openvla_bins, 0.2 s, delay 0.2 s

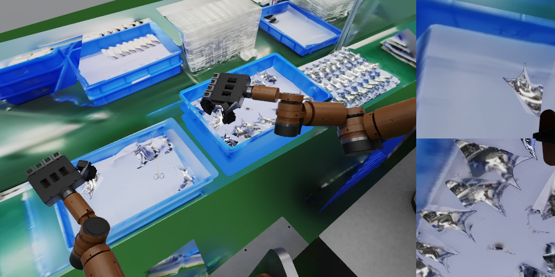R 51 -98 1068, 13 61 78, 47 65 -60, 71, tips -94 -69 153, -118 -143 155, -93 -161 153, -37 -90 42, -19 -109 35. L -492 136 962, 4 38 93, -99 -12 9, 80, tips -93 67 154, -124 150 153, -100 171 152, -37 91 42, -18 109 35. Camera 986, 0 -62 -79

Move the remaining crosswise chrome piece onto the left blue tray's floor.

128 135 135 127 128 128 119 128 128 128 128 128 128 128 128 128 128 128 128 128 128 128 128 128 128 128 128 128 135 128 128 128 128 128 128 128 128 128 128 128 128 128 128 128
